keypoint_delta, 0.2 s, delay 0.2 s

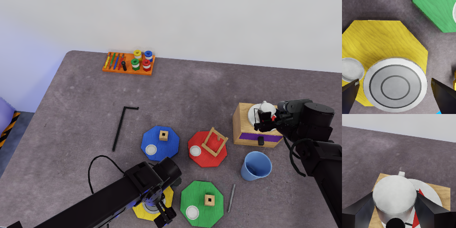R 301 600 363, -21 54 81, 98 9 19, 48. L -61 729 116, 1 100 -1, 58 -2 -82, 90. Camera 782, -1 86 51, 100 1 0

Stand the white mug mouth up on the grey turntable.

R468485483441515423402569404 L512457478568491576562465582
